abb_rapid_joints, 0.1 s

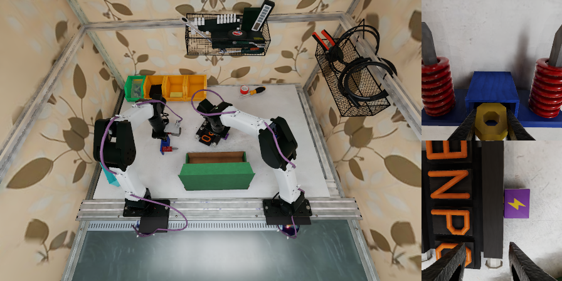R joints 44 122 99 -56 14 72, 357 -16 84, 31 -3 -95, -48 -87 -12, 34. L joints -8 108 77 -58 0 81, 340 262 68, 0 1 -100, -100 -3 0, 23. Camera -114 -4 840, 49 3 -87, 0 -100 -4
T_ROB_R: MoveAbsJ [43.9,122.4,99.5,-55.7,13.6,72.3], vmax, fine, tool0;
T_ROB_R: g_MoveTo 34.1;
T_ROB_L: MoveAbsJ [-7.8,108.3,76.6,-58.2,0.4,81.3], vmax, fine, tool0;
T_ROB_L: g_MoveTo 22.7;

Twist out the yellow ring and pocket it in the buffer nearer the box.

T_ROB_R: MoveAbsJ [42.3,118.8,92.9,-49.2,11.0,65.0], vmax, fine, tool0;
T_ROB_R: g_MoveTo 61.6;
T_ROB_L: g_MoveTo 36.2;
